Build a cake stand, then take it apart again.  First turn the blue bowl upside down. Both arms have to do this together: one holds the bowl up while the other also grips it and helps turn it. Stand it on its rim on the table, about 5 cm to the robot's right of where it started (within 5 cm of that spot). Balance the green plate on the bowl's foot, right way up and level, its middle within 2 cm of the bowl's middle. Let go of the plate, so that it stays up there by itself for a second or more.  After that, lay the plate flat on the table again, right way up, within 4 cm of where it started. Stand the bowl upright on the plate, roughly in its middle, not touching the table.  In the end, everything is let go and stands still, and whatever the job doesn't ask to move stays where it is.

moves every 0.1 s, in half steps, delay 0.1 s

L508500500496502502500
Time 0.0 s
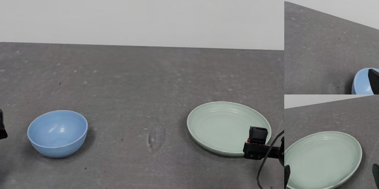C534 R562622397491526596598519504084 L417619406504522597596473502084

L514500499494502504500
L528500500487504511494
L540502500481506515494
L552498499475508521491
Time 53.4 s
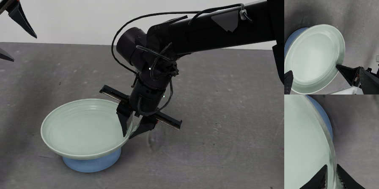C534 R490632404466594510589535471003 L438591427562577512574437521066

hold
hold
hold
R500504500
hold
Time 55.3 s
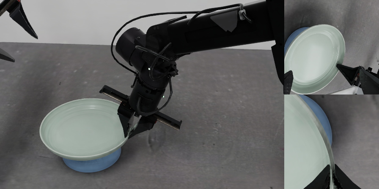C534 R492632404468594510589533470003 L439592427561578511575438521066

R553472511 L518516493499500512500
R561476513500496506498 L520518493499498514500
R544482508498494506498 L514512495499498512500
R542486508498494508498 L514514495499498512500
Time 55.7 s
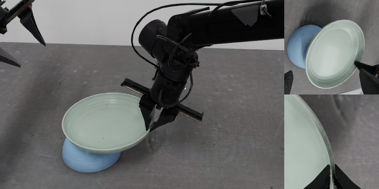C534 R505629408471595511590531468003 L443595425555583510580444521066

R550488507499494510498 L518518495499500514500
R559490511500496508498 L522520493499500514500
R559490513502494508498 L522520493497498516500
R557490511500492508498 L522520493497498516500
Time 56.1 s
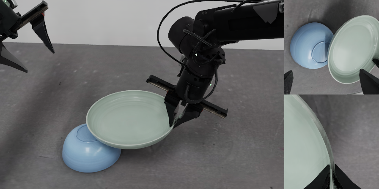C534 R516629410471595510589531467003 L447598423549587508584451521066

R555488511500492508498 L522520493497500516500
R557490513502494508498 L522522493497498518500
R557490513503494510498 L522524493497498518500
R555490513501494510498 L522522493499498516500
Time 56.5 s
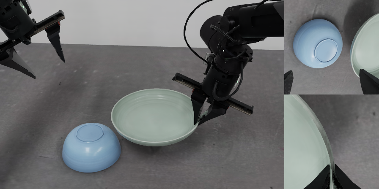C534 R531629413471595510589531467003 L452602421538592506590461520066

R555490513501492510498 L520524493499498516500
R555488513503492510498 L522524495499498518500
R553488515505494510498 L520524495497498518500
R555488517505494510498 L520526495497498518500
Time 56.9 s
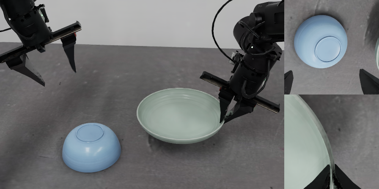C534 R545630415471595509589531467003 L457606419529596503594471520066

R555488519505494510498 L520526493499498516500
R553488519505494510498 L520526493499498516500
R551494519505494510498 L520530495499498518507
R551502519505494510498 L520536495499498518507
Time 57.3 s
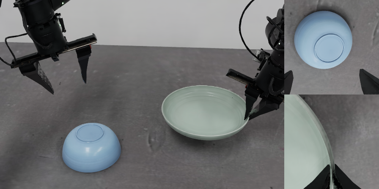C534 R559631419470595508589531467003 L462611417519598501596481520069

R541504516505494510498 L518528495499498516500
R535518516505494510498 L518532495499498516505
R527526515507494510498 L516536495499498516505
R519524515507496510498 L514530497501498514500
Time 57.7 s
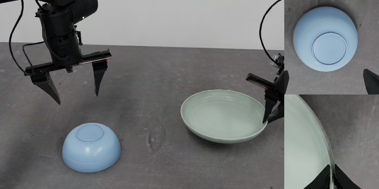C534 R569636420470595507590531468003 L466617415510599500598490518076

R507522514509496510498 L510526497501498512505
R497522512507496510498 L508522498501498510500
R493518510507496510498 L506520498501498510500
R493512510507498510498 L502516500500498508500
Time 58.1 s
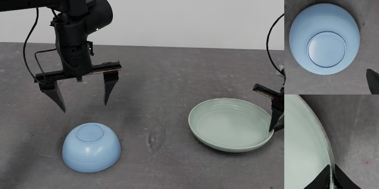C534 R573643421470595507590531469003 L469621414505600499598496518080

R493506510507498510498 L500512500500498506500
R488504509507498510498 L500512502500498506500
R486504509507498510498 L502514500500500508500
R486504509507498510498 L504516500500500508500
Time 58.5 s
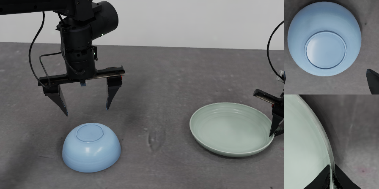C534 R573646422469595508590532469003 L470624414502600498598499518080

R490504507504498508498 L502512500500498506500
R490502505504498506498 L502510502500498506500
R492504502504498506498 L500508502502498506500
R492502502502498506498 L498506502
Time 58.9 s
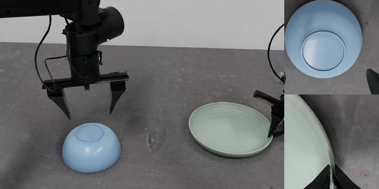C534 R573646422468594509589534469003 L471625413500600498598501518080

R492502504 L496504502
R490500503 L496504502
R490500503 L496504502
R490500503 L494502500
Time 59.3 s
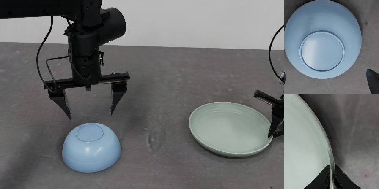C534 R573647422467594509589534469003 L471626413499600498598501518080

R490500503 L494502502
R490500503 L494502502
R492500502 L494502500
R492500502 L494502500
R492500502 L494502502
R492500502 L494502502
R492500502 L494502502
R494500502 L494502502
R494500500 L494502502
R494500500 L496502500
R494500502
R494500500
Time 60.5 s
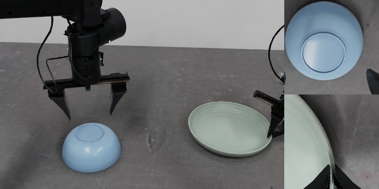C534 R573647422466594509589535469003 L471626414498600499598502518080

R494500500
R494500500502498502523 L498510500
R496500500502498502523 L496520502
R498496502502500502516 L494536506
R500490502 L495550510
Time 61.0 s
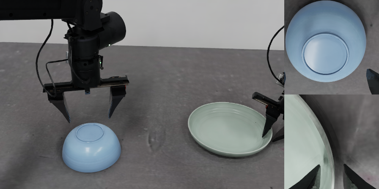C534 R572648422467594509589534470024 L470629414498600498598503519080

R506472500502500502505 L496550508
R512456499502500502505 L500542506
R508462500 L502522506
R506466498502500502507 L502510506
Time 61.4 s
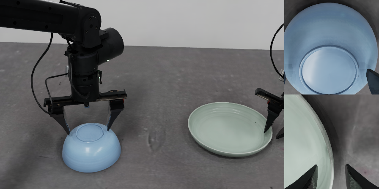C534 R574643422467594509589534470028 L469637414498600498598503519080

R506466498500500502507 L502506504
R508464500 L500506502
R508468500 L500504502
R506472498 L500504502
